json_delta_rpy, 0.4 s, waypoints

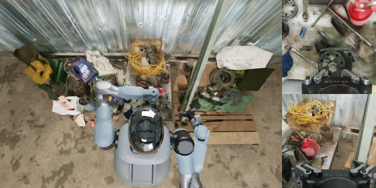R 294 -339 252, 79 20 -59, 26 -97 2, 104. L 317 -62 163, 0 0 -100, 7 -100 0, 21. Camera -26 18 1388, 35 1 -94, 3 -100 0

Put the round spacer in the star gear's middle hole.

{"left": {"position": {"x": 52.5, "y": 123.4, "z": -2.7}, "rotation": {"roll": 1.1, "pitch": -9.5, "yaw": -0.3}, "grip": 0.05}}
